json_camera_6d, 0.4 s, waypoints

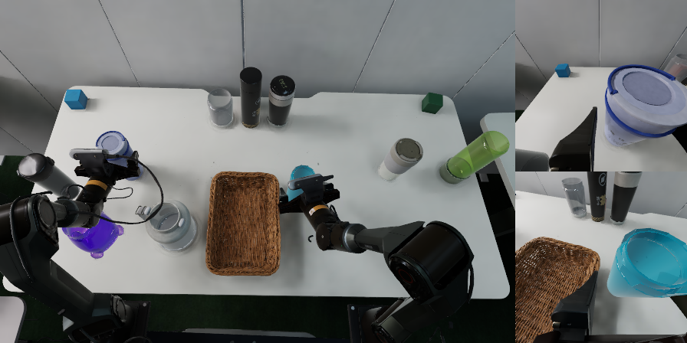R 120 47 889, -21 -42 88, 97 -22 13, 97. L -395 -46 890, 1 -64 77, 100 2 0, 97. Camera 923, 2 -42 -91
{"right": {"position": [0.120, 0.047, 0.889], "rotation": [-0.144, -0.878, -0.457, 0.966, -0.225, 0.128], "gripper": 0.097}, "left": {"position": [-0.395, -0.046, 0.890], "rotation": [0.018, -0.771, -0.637, 1.000, 0.023, 0.000], "gripper": 0.097}}

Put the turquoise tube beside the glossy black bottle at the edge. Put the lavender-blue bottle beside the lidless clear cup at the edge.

{"right": {"position": [0.120, 0.040, 0.887], "rotation": [-0.133, -0.869, -0.477, 0.967, -0.220, 0.131], "gripper": 0.056}, "left": {"position": [-0.395, -0.050, 0.889], "rotation": [0.044, -0.766, -0.642, 0.999, 0.043, 0.016], "gripper": 0.056}}
